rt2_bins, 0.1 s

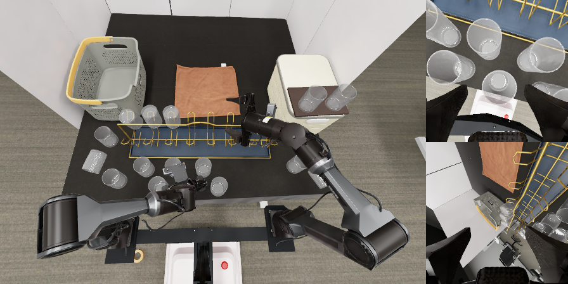R 325 -98 316, 59 62 -51, -67 3 -74, 97. L 142 72 113, 32 10 -94, 24 -97 -2, 97. Camera 0 0 850, 40 -6 -92, -5 -100 4

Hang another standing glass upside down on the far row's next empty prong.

0 128 128 128 128 128 128 6 128 128 121 128 128 128 6
